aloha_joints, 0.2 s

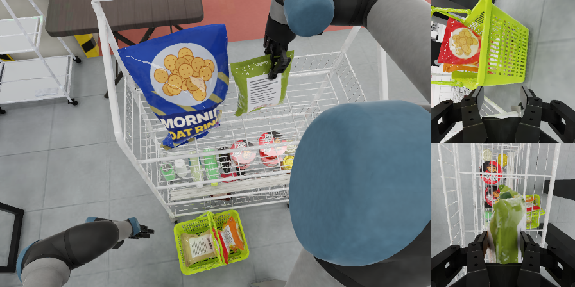R joints -191 -67 86 -103 -87 78, 626 -221 1064, -11 7 -99, -99 -2 11, 42. L joints -165 43 35 -130 -138 210, 374 301 200, -20 -82 -53, -15 56 -81, 50. Camera 152 1 1651, 42 -7 -91, -15 -99 1
[-2.877, 0.751, 0.605, -2.272, -2.413, 3.661, 0.59, -3.333, -1.161, 1.507, -1.801, -1.526, 1.364, 0.50]

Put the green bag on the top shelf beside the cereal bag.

[-2.877, 0.751, 0.605, -2.272, -2.413, 3.661, 0.59, -3.332, -1.158, 1.508, -1.806, -1.526, 1.364, 0.50]
